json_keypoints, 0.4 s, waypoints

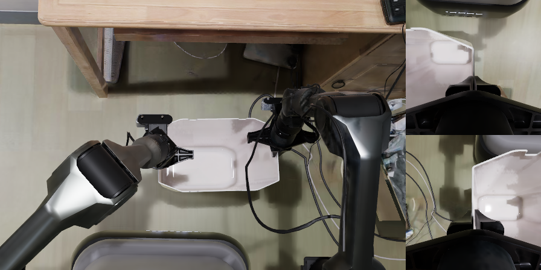R 269 -277 -235, -36 0 -93, -2 100 1, 4. L 250 20 -232, -1 2 -100, -2 100 2, 3. Camera 151 0 850, 15 -8 -99, 0 -100 8
{"right": {"points": [312.0, -277.2, -123.3, 269.0, -289.4, -235.3, 268.4, -265.5, -235.2]}, "left": {"points": [251.5, 17.5, -112.1, 249.9, 31.3, -231.8, 250.4, 8.5, -232.3]}}

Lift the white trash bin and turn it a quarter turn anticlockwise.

{"right": {"points": [371.5, -231.9, -120.5, 338.1, -261.6, -232.4, 328.1, -243.6, -232.3]}, "left": {"points": [182.4, 1.3, -117.5, 173.5, 15.9, -236.8, 183.4, -1.8, -237.9]}}
